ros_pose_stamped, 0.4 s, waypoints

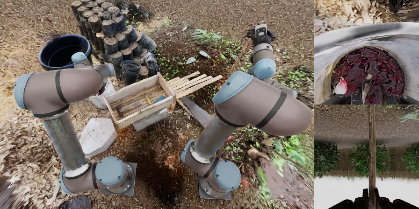R 667 -439 544, 98 -20 1, 20 98 2, 12. L 556 461 83, -9 -19 -98, -24 -95 20, 30. Camera -131 47 1064, 52 2 -85, 4 -100 0
right_pose: {position: {x: 0.6673, y: -0.4393, z: 0.5442}, orientation: {x: 0.077, y: 0.699, z: -0.066, w: 0.708}}
right_gripper: {position: 0.0121}
left_pose: {position: {x: 0.5558, y: 0.4610, z: 0.0831}, orientation: {x: 0.987, y: -0.123, z: -0.032, w: 0.099}}
left_gripper: {position: 0.0301}

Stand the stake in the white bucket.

right_pose: {position: {x: 0.6551, y: -0.3065, z: 0.5491}, orientation: {x: 0.070, y: 0.618, z: -0.002, w: 0.783}}
right_gripper: {position: 0.0000}
left_pose: {position: {x: 0.5509, y: 0.4512, z: 0.2012}, orientation: {x: 0.980, y: -0.128, z: 0.003, w: 0.149}}
left_gripper: {position: 0.0298}
